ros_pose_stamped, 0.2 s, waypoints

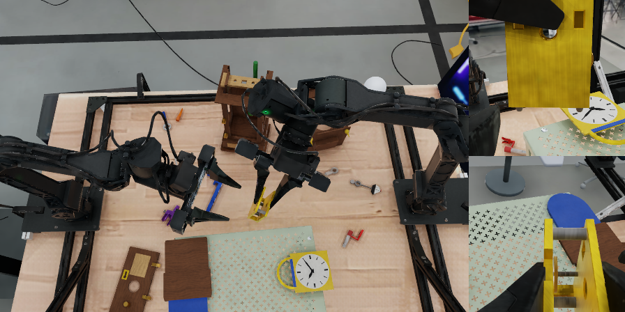R -78 -34 339, -76 43 -49, 37 90 23, 24. L -68 35 301, -35 -93 -11, -94 35 -1, 66. Camera -287 1 1009, 41 3 -91, -1 -100 -4
right_pose: {position: {x: -0.0785, y: -0.0341, z: 0.3388}, orientation: {x: -0.109, y: -0.855, z: -0.194, w: 0.468}}
right_gripper: {position: 0.0239}
left_pose: {position: {x: -0.0676, y: 0.0347, z: 0.3010}, orientation: {x: 0.423, y: -0.613, z: 0.382, w: 0.546}}
left_gripper: {position: 0.0660}

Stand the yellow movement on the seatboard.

right_pose: {position: {x: -0.0815, y: -0.0321, z: 0.3348}, orientation: {x: -0.101, y: -0.858, z: -0.192, w: 0.466}}
right_gripper: {position: 0.0000}
left_pose: {position: {x: -0.0676, y: 0.0347, z: 0.3010}, orientation: {x: 0.423, y: -0.613, z: 0.383, w: 0.547}}
left_gripper: {position: 0.0663}
